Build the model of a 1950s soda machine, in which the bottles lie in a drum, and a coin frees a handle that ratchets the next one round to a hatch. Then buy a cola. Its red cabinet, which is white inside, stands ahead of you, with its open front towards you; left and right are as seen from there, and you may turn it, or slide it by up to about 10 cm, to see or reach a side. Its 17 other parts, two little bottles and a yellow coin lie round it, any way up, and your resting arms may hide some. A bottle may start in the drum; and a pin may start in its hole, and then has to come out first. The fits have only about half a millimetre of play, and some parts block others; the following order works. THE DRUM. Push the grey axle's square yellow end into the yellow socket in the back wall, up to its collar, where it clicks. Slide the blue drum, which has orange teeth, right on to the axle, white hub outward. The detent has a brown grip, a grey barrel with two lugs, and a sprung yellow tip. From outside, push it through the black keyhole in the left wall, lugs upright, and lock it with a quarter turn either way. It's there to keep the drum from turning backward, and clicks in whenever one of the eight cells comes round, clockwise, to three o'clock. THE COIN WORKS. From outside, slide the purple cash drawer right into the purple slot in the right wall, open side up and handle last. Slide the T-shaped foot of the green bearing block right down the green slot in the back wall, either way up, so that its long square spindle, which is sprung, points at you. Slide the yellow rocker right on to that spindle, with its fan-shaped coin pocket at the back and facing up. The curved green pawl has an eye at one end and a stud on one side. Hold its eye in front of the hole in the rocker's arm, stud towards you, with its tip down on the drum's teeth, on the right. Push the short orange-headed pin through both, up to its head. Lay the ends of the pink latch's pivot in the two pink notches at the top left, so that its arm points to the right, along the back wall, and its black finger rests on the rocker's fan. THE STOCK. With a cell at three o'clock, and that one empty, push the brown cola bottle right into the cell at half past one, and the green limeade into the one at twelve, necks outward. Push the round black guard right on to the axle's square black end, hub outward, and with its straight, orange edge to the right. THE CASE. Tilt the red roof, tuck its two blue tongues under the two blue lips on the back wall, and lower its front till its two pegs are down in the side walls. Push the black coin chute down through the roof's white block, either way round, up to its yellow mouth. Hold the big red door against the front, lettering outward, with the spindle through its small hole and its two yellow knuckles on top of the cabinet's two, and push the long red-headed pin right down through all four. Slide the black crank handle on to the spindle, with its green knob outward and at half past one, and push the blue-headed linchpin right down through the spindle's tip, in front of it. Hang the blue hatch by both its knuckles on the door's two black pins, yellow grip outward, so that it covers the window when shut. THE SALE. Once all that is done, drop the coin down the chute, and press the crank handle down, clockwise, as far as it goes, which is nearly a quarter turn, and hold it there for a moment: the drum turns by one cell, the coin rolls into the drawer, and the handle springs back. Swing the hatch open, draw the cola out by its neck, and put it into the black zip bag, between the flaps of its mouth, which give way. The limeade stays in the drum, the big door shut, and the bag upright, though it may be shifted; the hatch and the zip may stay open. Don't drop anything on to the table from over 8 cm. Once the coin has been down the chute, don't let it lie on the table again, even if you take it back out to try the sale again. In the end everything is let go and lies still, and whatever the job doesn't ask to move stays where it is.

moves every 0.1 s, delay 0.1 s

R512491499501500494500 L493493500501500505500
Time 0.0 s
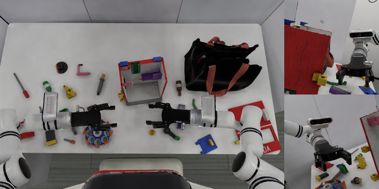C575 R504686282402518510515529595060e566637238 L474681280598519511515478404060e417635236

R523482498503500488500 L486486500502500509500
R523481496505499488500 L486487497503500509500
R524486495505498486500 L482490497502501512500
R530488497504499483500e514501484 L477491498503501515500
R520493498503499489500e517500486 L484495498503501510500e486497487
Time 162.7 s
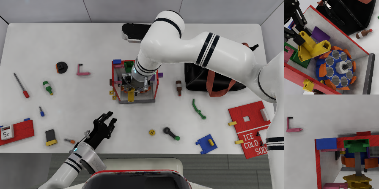C575 R490667301477597498597523505014e555580279 L470694282549540578532575442030e406626186

R499499506
R500499507
R500500507
R499500507
R499500506
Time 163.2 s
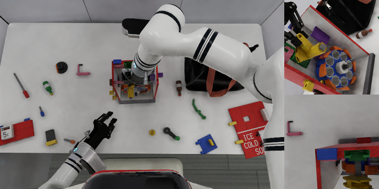C575 R490667305477597498597523505014e553581279 L470694282549540578532575442030e406626186

R499500506
R499500507
R499500507
R499500506
R499500506
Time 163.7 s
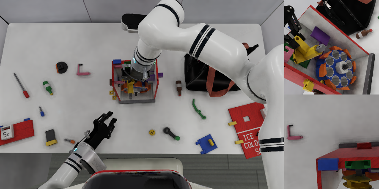C575 R490667308477597498597523505014e551581279 L470694282549540578532575442030e406626186

R500500507
R500500506
R500500505
R499500504
R499500504
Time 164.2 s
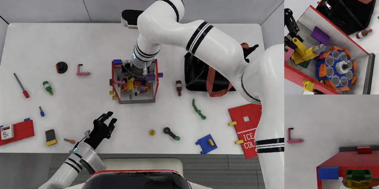C575 R490667311477597498597523505014e549581279 L470694282549540578532575442030e406626186

R499500503
R500500503
R500500502
R500500502
R500500502
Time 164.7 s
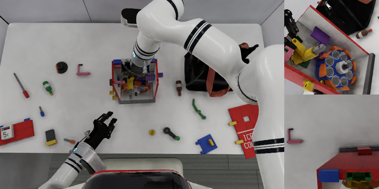C575 R490667311477597498597523505014e547581278 L470694282549540578532575442030e406626186

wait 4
R500500501500500500515
R500500501500500500515
R500500501500501500512
hold
R500500497
R500500498
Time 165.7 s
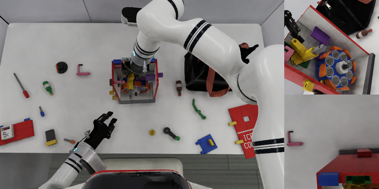C575 R490667313477597499597523504027e547581278 L470694282549540578532575442030e406626186

hold
hold
hold
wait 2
R501494499
R503488499
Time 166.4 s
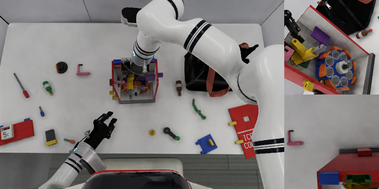C575 R490666312477597498597523504027e547581279 L470694282549540578532575442030e406626186

R503483499
R503483499
R506480492499503498500
R508478485498506497500
R511479480497511495500
